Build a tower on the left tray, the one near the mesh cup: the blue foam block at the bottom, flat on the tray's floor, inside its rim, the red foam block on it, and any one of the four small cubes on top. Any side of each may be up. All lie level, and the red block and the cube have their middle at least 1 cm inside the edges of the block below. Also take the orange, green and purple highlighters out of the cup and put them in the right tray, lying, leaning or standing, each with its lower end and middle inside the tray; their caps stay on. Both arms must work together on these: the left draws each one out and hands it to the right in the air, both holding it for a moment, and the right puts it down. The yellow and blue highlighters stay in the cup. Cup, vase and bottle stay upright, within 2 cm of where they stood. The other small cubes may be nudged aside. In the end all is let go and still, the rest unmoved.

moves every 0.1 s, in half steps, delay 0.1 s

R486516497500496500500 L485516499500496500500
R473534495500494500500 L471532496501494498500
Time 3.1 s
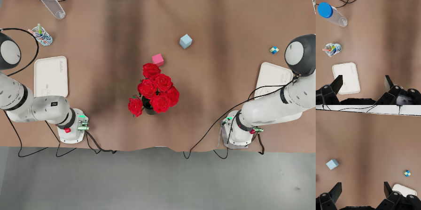C577 R620664440500600505600499506088e626617320 L371660437499600498600501500089e364616322

R456554493500488500500 L449552493500490496500
R447568490500486500500 L437566491503486495500
R442572485500484500500 L433570485501486494500
R442572481501482498500 L436570479504486493500
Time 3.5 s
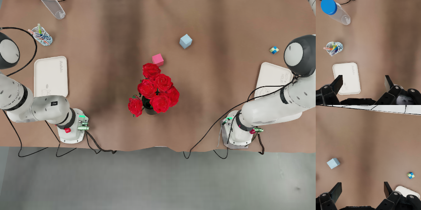C577 R613673440500600504599500510088e625617319 L362669438499600497600501506089e363616321

R444570477501482498500 L438568476504488493500
R445568475501482498500 L441568475505488491500
R462550477501486498500 L459550476504492493500
R464550478503484499500 L458550477505490491500
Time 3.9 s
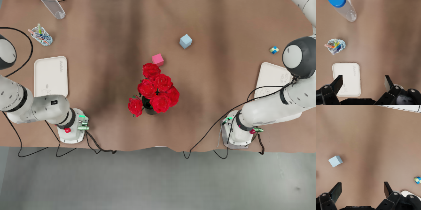C577 R603685439500600502598500518088e624617319 L351679436502600497599499514089e361615319

R462552477504484497500 L457552479505490491500
R455560478504482497500 L450560480505488491500
R464548478504486497500 L459548483506492494500
R463550480502484496500 L457552484506490494500
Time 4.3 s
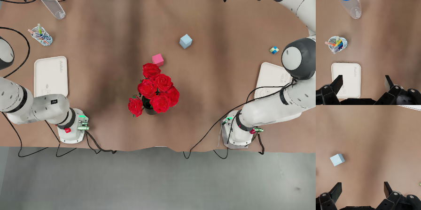C577 R596694437499600502597500524088e623617319 L343688435504600497598497520089e360615318

R462552482502484496500 L455554483506490494500
R457560484502482496500 L449560482505488491500
R465550488504486497500 L459546483504492493500
R463556489504484497500 L457548486504492493500
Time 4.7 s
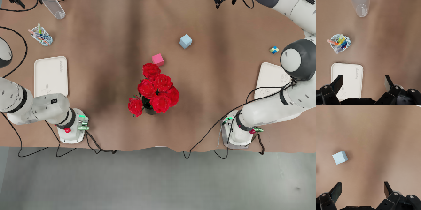C577 R589702435499600502595500530088e621617319 L335696433506600497597495525089e359615318

R461560493502484496500 L456552490504490493500
R455568492502482496500 L449562493505488491500
R463556496502484496500 L459554496505490491500
R461558497502484496500 L454558496504490493500
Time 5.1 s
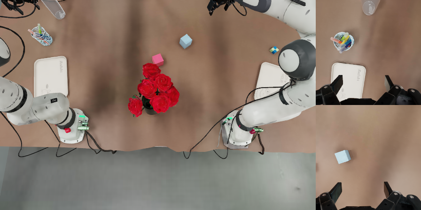C577 R582711433499600501593500536088e620618320 L327704431508600498595493531089e357615319

R459560496501484498500 L452558497504490493500
R453566495501482498500 L446564496504490493500
R462554498503484499500 L458552498504492493500
R461558497504484497500 L456554497504490493500
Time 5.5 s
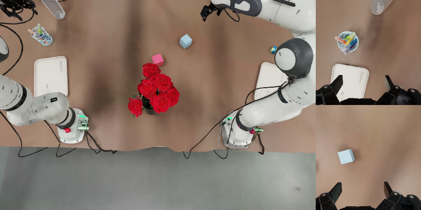C577 R575720431499600500591501542088e618619323 L319713429510599498593491536089e354616321

R456560497504484497500 L454556498504490493500
R451568494502482496500 L446562499506488494500
R461554497501484498500 L457550500506492494500
R458558498501484498500 L462546500504492493500
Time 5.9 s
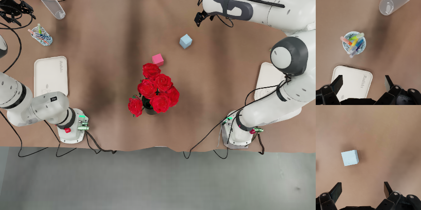C577 R568729430499600500588501548088e615621327 L311721428512599499590489542089e351618324

R457560500503484499500 L464542499504492493500
R449568498503482499500 L462544500505492496500
R460554499503484499500 L470534502505494496500
R462554500502484496500 L476530503505496496500
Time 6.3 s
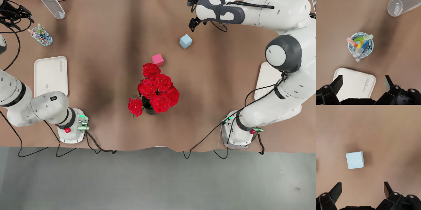C577 R561738428499600499585501553088e613624330 L305727427514599500588488546089e349619327

R466548500502486496500 L484522505505496496500
R465544502503486499500 L486518506505496496500
R466538504503488499500 L487514507
R471532507503488499500 L488512505
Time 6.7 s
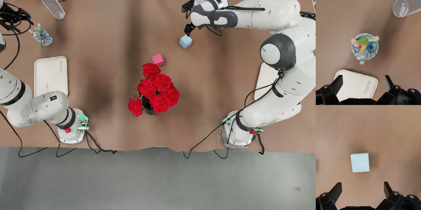C577 R556745427500600499582501557088e611627334 L303731427515599500587487548089e347620329

R477526508503490499500 L489510508
R480520512503492499500 L489510508
R484516514503492499500 L491508509504498497500
R484512514503492499500 L491508509
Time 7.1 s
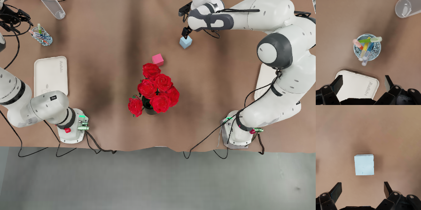C577 R553749426500600499580501559088e609628335 L301732426515599500587487548089e347621329

R484512514503492499500 L491508509
R482512513503492499500 L491508509
R484510512503494499500 L493506510
R488506514503494499500 L494504511
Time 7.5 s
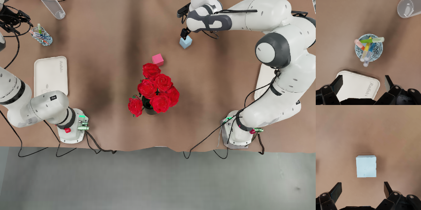C577 R552751425500600498579501561088e608629336 L300734426515599500586487549089e346621330

R492502514503494499500 L496500512
R494500515 L496498512
R494498515 L497498510
R495498513 L497498505
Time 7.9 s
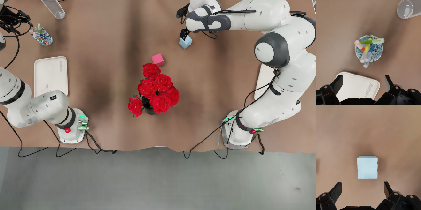C577 R551752426500600499579501562088e608630337 L300734427516599501586486549089e346621330

R496500512
R496500507
R498502504
hold
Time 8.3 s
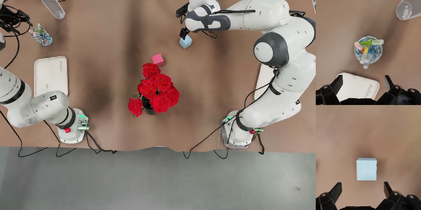C577 R551752427500600500578500563088e608630338 L300734427516599502586485548089e346622330

hold
hold
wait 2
R501518507500504500500 L487510511498496495460
R499536511 L474518523498492487460
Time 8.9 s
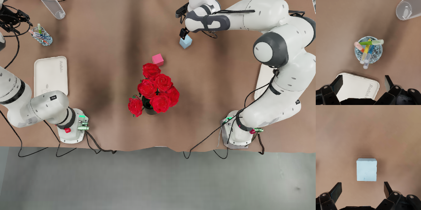C577 R550752427500600500578500563088e607631338 L300734428516599502586485549085e345623331

R498564517500506500500 L459528535496490482460
R499586520500508500500 L450534539492490477461
R500572518501508498500 L461528531492494482471
R500570513501508498500 L464526533492494482481
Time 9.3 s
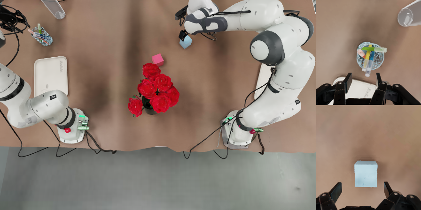C577 R550762429499600499578501563088e606635342 L293738432524597503582478554046e340627337

R499564511501508498500 L468524535492494482491
R498558508501506498500 L469522536492494480500
R501558507501506498500 L468524535492494480500
R502540505501506498500 L476528528493496483500
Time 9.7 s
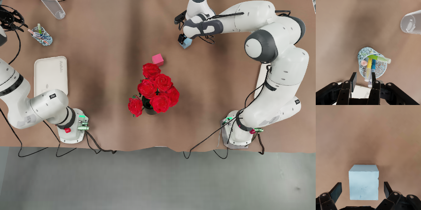C577 R550771429499600499578501563088e605639346 L288742437531595502578473557036e334635344

R502522505501508498500 L489532521493498487500
R502506505501508498460 L502532513496500491500
R502498505502508496460 L514528508497500494500
R503496504502506496460 L519522503497502494500
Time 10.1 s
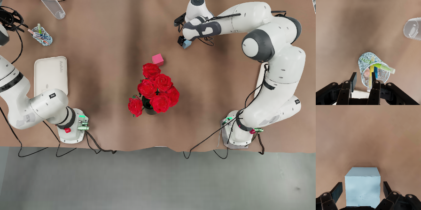C577 R550774430499600499578501562075e604641348 L286748439535594501576471559036e330641348

R504498502502506496460 L516516500
R504498500501506498460 L513514500
R504498500501504498460 L512514499
R504498500500502500460 L513514500
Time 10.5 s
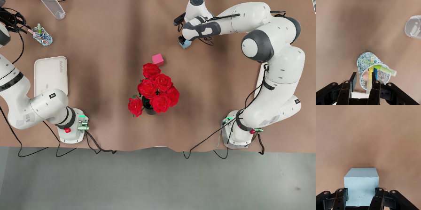C577 R550774430500600500580500560050e604641347 L287750439536593500576471558036e330643349

R504498500500500500460 L511512501
R503496499500500500460 L511512501
R503496499 L509512500
R501496498 L509508500
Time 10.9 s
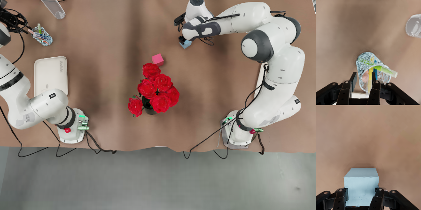C577 R550774430500600500580500560050e604641347 L288752440537593500576470558036e329643349

R501496498 L507506499
R501496498 L507502499
R501496498 L507502499
R501496498 L507502499
R501496498 L507502499
L507502499
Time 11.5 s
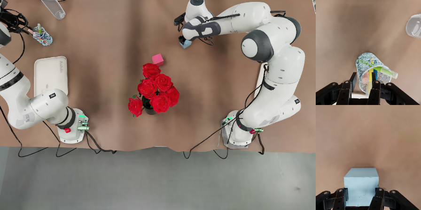C577 R550774430500600500580500560050e604641347 L289752440537593500576470558036e329644350

L506502497
R502500496 L503500495
R502500496 L502500496
R502500496 L500498496
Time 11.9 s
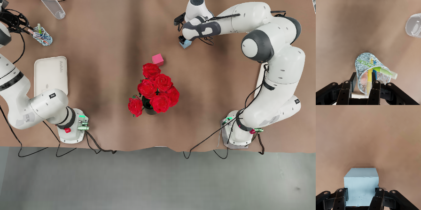C577 R550774431500600500580500560050e604641347 L289753440537593500576470558036e329644350

R502500496 L499496497
R502500496 L499496497
R502500496 L499496497
R502500496 L501496498
R502500496 L501496498
R502500496 L501496498
L501496498
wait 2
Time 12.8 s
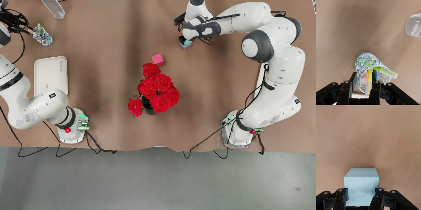C577 R550774430500600500580500560050e604641347 L289753440537593500576470558036e329643349

hold
hold
hold
R500478500 L500500500499498502464
R498456499 L500500500499498502464
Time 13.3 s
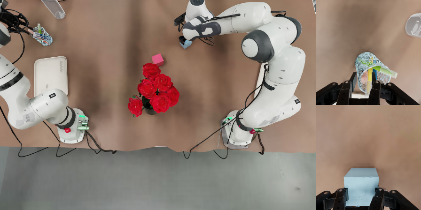C577 R550773430500600500580500560050e604640346 L289753440537593500575470558032e329643349

R496428498 L500500500499500502468
R493408496 L500500500499500502478
R491406495 L498500499499500502485
R477422492497496501490 L498500499499500502485
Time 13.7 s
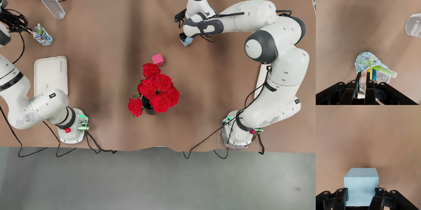C577 R550762431501600501580498560050e605636343 L289752440537593500575470559015e329643349

R465440493496492503490 L498500499499500502485
R437468491496486503490 L495484502
R412486494496480503490 L492466502
R419500500496482503490 L492464502
